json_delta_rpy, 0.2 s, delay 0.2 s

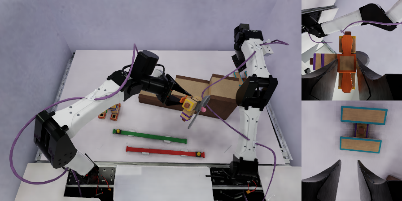R 518 -417 100, 14 -54 -83, -99 -15 -7, 28. L 222 -77 289, 0 -89 -46, 53 -39 75, 31. Camera -110 32 836, 51 2 -86, 1 -100 -2

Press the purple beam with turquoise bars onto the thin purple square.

{"right": {"position": {"x": 0.9, "y": -2.9, "z": -6.7}, "rotation": {"roll": -0.2, "pitch": 0.0, "yaw": -0.6}, "grip": 0.36}, "left": {"grip": 0.00}}
